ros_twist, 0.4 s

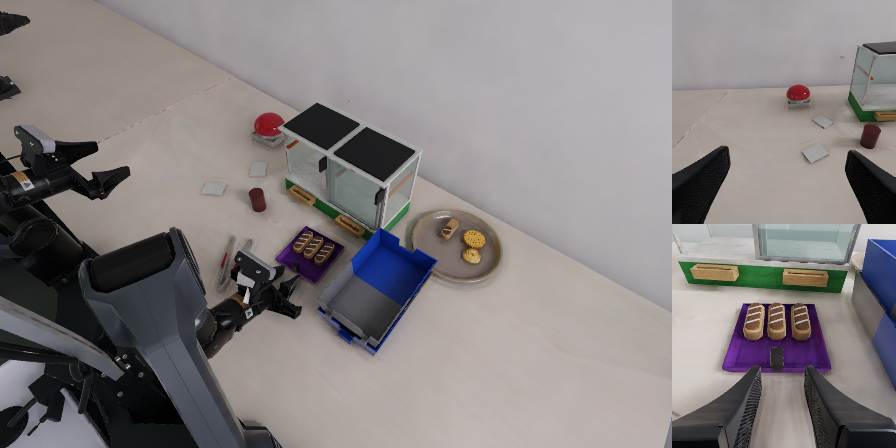R 282 -71 31, 90 9 -43, 10 -99 2, 36. L 178 316 198, 97 8 -25, 6 -99 -10, 100. Camera 44 -403 698, 48 40 -78, 65 -76 0

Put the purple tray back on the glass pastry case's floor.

right_twist: {linear: {x: 0.029, y: 0.005, z: -0.008}, angular: {x: 0.00, y: 0.00, z: -0.01}}
right_gripper: {position: 0.033}
left_twist: {linear: {x: 0.000, y: 0.000, z: 0.000}, angular: {x: 0.00, y: 0.00, z: 0.00}}
left_gripper: {position: 0.100}
